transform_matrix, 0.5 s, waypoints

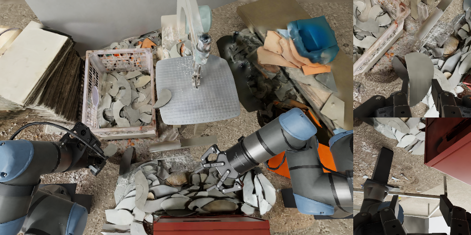R 60 -16 519, -33 66 -68, -85 -52 -10, 56. L 150 314 487, 23 -25 -94, -73 -69 1, 32. Camera 1 81 1151, 39 -3 -92, -3 -100 2
right matrix: 0.417 -0.847 -0.328 0.060 -0.542 -0.522 0.659 -0.016 -0.729 -0.097 -0.677 0.519; gripper: 0.056
left matrix: 0.648 -0.727 0.228 0.150 -0.683 -0.687 -0.249 0.314 0.338 0.005 -0.941 0.487; gripper: 0.032

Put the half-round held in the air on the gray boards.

right matrix: 0.417 -0.848 -0.328 0.060 -0.544 -0.522 0.657 -0.016 -0.728 -0.095 -0.679 0.518
left matrix: 0.759 -0.532 0.376 0.267 -0.489 -0.847 -0.209 0.466 0.429 -0.025 -0.903 0.474; gripper: 0.000
